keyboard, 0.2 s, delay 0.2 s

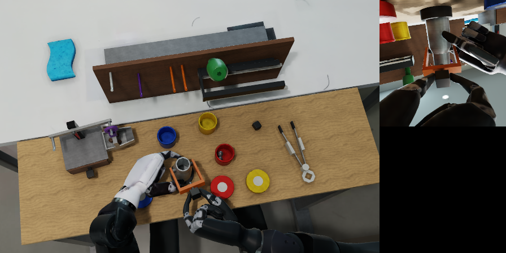R 12 920 142, -41 13 90, -91 -15 -39, 19, tips 7 97 172, 8 136 185, -6 95 121, -25 98 124, -43 98 120. L -21 972 204, 83 56 1, 0 0 100, 44, tips 4 110 164, 5 176 168, 14 112 108, 34 115 106, 51 120 104. Camera 1021, 0 95 31, 100 0 0

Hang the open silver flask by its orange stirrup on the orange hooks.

R> a4 r13 w8 k6 l2 x19 L> d1 f1 s1 x44
